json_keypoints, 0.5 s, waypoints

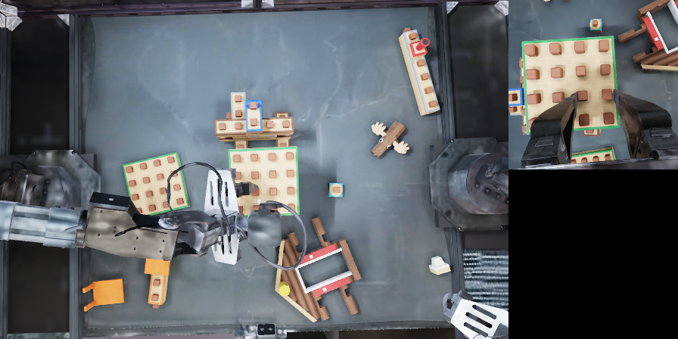R -218 -344 189, -1 0 -100, -51 -86 1, 57. L -22 22 177, 17 -55 -82, -98 -2 -19, 45. Camera -8 15 856, 7 1 -100, -3 -100 -1
{"right": {"points": [-217.2, -343.4, 309.4, -198.5, -310.3, 189.2, -237.6, -377.1, 189.6]}, "left": {"points": [-42.5, 87.6, 275.5, -54.4, 21.5, 170.8, 9.7, 22.6, 183.2]}}

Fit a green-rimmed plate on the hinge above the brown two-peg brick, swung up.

{"right": {"points": [-218.0, -343.4, 309.3, -198.5, -310.0, 189.1, -237.9, -377.7, 189.5]}, "left": {"points": [-84.0, 87.7, 268.0, -44.1, 22.0, 175.4, -26.5, 22.3, 184.9]}}
